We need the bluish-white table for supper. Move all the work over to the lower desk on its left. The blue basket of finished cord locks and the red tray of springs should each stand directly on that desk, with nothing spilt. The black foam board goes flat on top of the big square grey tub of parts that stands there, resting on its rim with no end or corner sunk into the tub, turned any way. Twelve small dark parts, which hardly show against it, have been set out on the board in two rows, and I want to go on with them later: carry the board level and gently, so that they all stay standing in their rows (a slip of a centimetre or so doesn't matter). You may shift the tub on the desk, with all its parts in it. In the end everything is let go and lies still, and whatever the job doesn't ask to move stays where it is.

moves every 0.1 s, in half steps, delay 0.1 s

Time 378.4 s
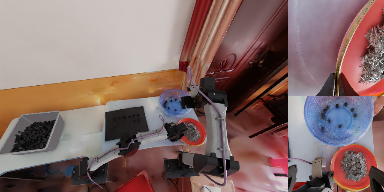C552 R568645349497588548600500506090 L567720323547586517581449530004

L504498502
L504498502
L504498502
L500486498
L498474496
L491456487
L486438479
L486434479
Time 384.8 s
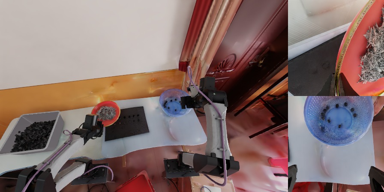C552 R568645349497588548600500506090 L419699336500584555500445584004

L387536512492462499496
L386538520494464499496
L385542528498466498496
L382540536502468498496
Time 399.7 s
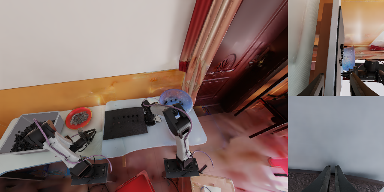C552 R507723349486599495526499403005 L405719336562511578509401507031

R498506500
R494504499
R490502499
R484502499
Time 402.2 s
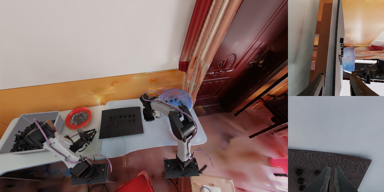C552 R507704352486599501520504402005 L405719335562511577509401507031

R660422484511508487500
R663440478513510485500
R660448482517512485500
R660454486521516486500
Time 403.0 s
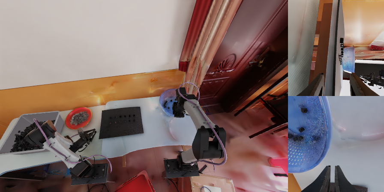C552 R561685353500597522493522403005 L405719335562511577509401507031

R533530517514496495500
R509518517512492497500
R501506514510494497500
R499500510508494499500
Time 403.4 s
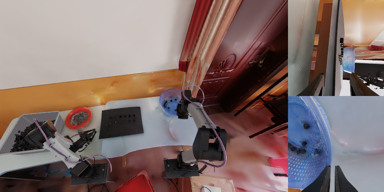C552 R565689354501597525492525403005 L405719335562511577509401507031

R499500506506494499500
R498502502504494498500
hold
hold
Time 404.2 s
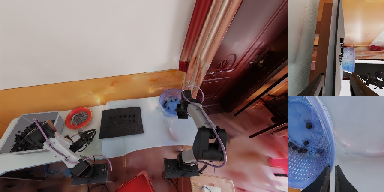C552 R565690355501596527495527404005 L405719335562511577509401508031

R500498498
hold
hold
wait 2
R498500500500500500540 L508502501500504500500
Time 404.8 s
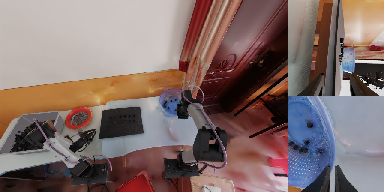C552 R565689355501596528495528404005 L405719336562511577509401508031

R498500500500500500540 L518504504500508498500
R500500500500502500526 L532508503500512498500
R502500500500502500506 L540510500498514496500
L532510497497510494500
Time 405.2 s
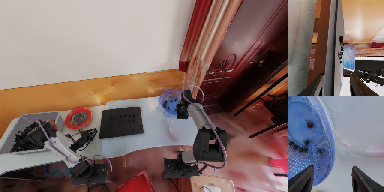C552 R565689355501596528495528404048 L408718337566511574510401506031

L529510494497508494500
L527510492497508494500
L529510492497508494500
L521510492496506496500
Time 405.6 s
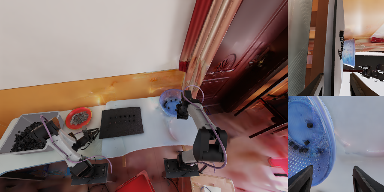C552 R565689355501596528495528404049 L412719337571510570509401506031

L519508492496504496500
L519508492496506496500
L519508492496506496500
L521508492496506496500
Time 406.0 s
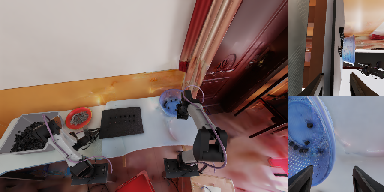C552 R565689355501596528495528404049 L415719337573510568508401506031

L521508490498506498500
L517508491
L513508491
L507508493
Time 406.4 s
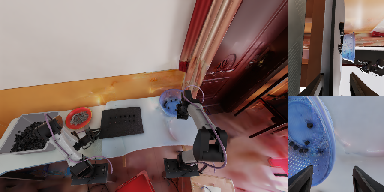C552 R565689355501596528494528404049 L416719337574510566509401506031

L507508493
L507508493
L507508491
L507508493
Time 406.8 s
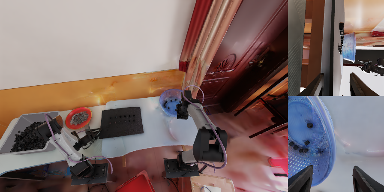C552 R565689355501596528494528404049 L416719337574510566509401505031

L505504494
L502502496
hold
hold
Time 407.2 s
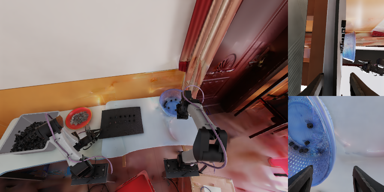C552 R565689355501596528494528404049 L417720336574510566508401506031

L500500500500500500475
L500500500500500500474
L500500500500500500488
hold
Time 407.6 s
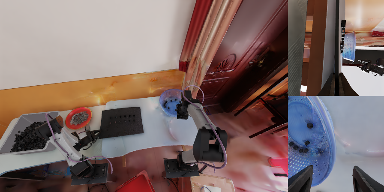C552 R565689355501596528494528404049 L417720336575510566508401506003

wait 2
L500496500
L500494500
L500488500
L500482500
L500480502
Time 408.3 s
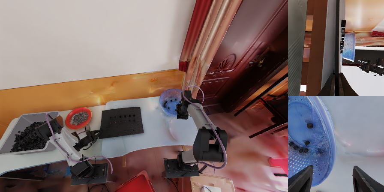C552 R565689355501596528494528404049 L417720336575510566507401507003

L498480502
L498486504
L498490504
L498492504
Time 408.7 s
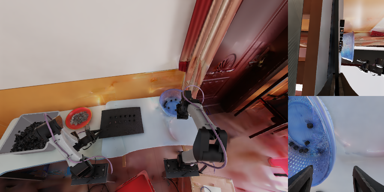C552 R565689355501596528494528404049 L417718336575510566507401507003

L498494504
L498494504
L498494504
L498494502
L498496502
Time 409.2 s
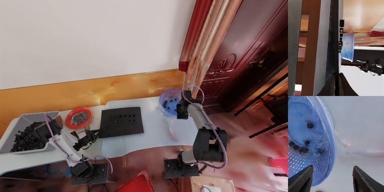C552 R565689355501596528494528404049 L417717336575510566508401506003

hold
hold
hold
L500502500498500500496
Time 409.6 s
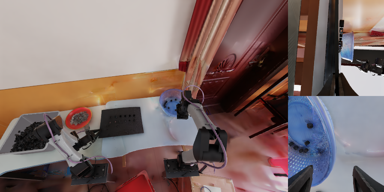C552 R565689355501596528494528404049 L417717336575510566508401506003

hold
hold
hold
hold
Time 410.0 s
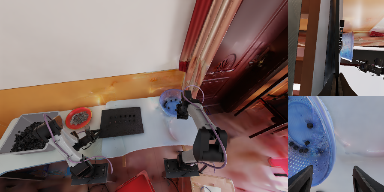C552 R565689355501596528494528404049 L418717336575510566506401508002

L498492500
L498482500502498500498
L496470500
L496464498502496498498
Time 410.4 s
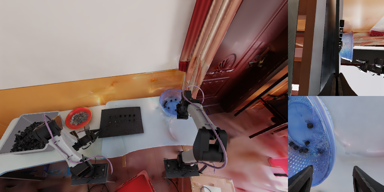C552 R565689355501596528494528404049 L417715336575510566508401506002

L494460495
L493460493499496494498
L490468495497498494498
L491478493497498492498
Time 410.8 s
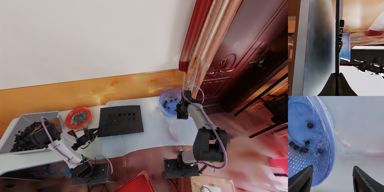C552 R565689355501596528494528404049 L417709336574510567510401504002

L495490492495500492498
L497494494497500492498
L498494496499500492498
L498494496501500494498
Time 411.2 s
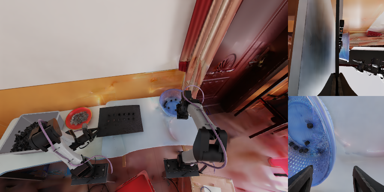C552 R565689355501596528494528404049 L417708335574510567509401506002

L496492500
L496492500
L496492502
L496492502
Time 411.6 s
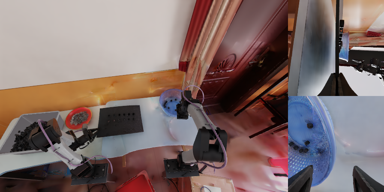C552 R565689355501596528494528404049 L417708334574510567507401507002

L498494502
L498496502
hold
hold
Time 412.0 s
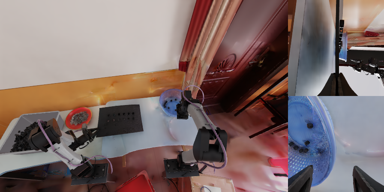C552 R565689355501596528494528404049 L417707335574508567506400505002

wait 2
L496500498498498500498
L492500495498496500498
L487498489500490500498
L483496482500488500498
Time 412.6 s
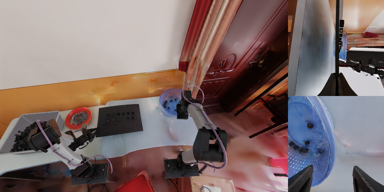C552 R565689355501596528494528404049 L415706334572508568506400506002

L480494474498484500498
L479492468498482500498
L481492462498480498498
L481492460496480498498
